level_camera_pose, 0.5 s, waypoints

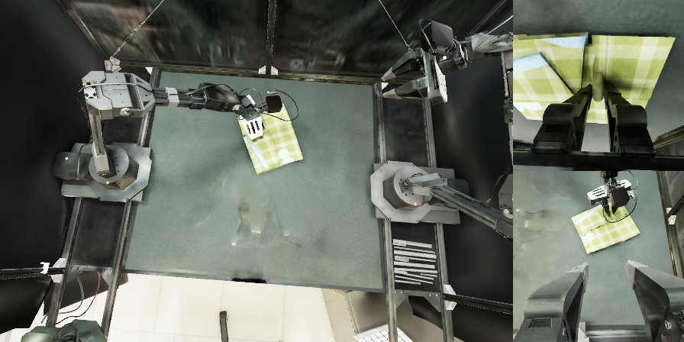R 304 576 373, -73 68 5, 7 0 100, 35. L 16 936 436, 40 92 7, -27 5 96, 11. Camera 968, 1 96 28, 100 -1 0
R576644343427568505507500600035 L504734359540592507473505596011

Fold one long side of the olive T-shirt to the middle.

R576644343427568505507500600036 L501716359556583506476509597000
